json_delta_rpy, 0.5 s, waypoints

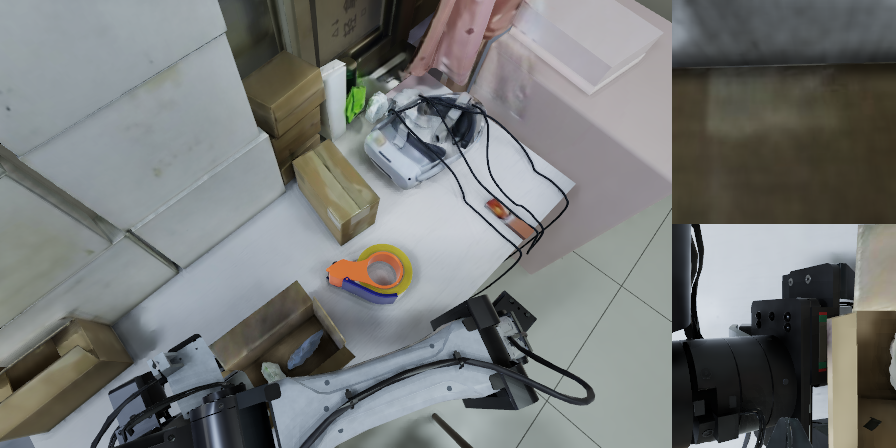R 241 135 201, 36 19 -91, -8 -97 -23, 0. L 243 100 55, -6 -71 -70, 100 -9 0, 95. Camera 145 -5 750, 30 -28 -91, -69 -73 0

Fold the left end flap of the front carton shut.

{"right": {"position": {"x": 0.7, "y": 2.6, "z": -5.6}, "rotation": {"roll": -0.5, "pitch": -0.3, "yaw": 0.0}}, "left": {"position": {"x": -1.2, "y": 2.3, "z": -1.5}, "rotation": {"roll": 0.7, "pitch": 0.3, "yaw": 0.0}, "grip": 0.90}}
